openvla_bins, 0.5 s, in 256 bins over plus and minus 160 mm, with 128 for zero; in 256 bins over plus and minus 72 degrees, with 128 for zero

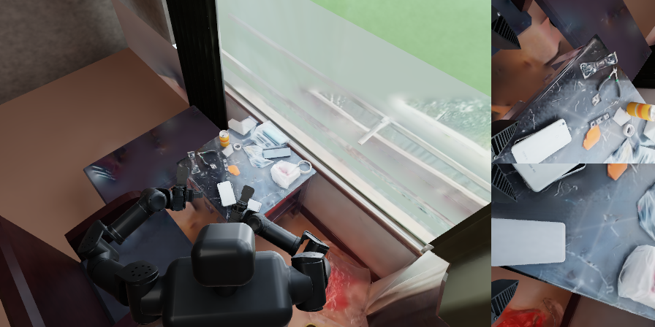R 13 236 1477, 20 10 97, 92 33 -22, 91. L -261 135 1428, 7 -2 100, 99 9 -6, 87. Camera 1420, 0 -55 -83

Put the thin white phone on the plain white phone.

131 129 143 128 128 128 248 128 128 128 128 128 128 237
